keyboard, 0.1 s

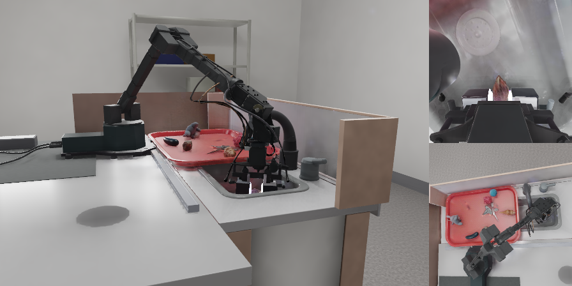R 86 239 660, -2 100 -3, 99 2 -11, 20. Camera 221, 0 20 98, 100 -1 0

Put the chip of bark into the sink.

> f3 x20
